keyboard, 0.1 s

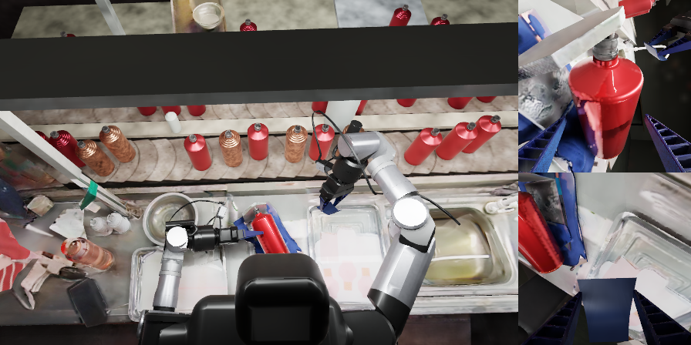R 213 1080 377, -27 92 -29, 83 37 42, 60. L -33 1160 303, 94 26 20, 29 -94 -15, 96. Camera 1258, -2 91 42, 100 2 0

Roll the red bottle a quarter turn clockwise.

R> x41 L> d10 f2 w2 x1
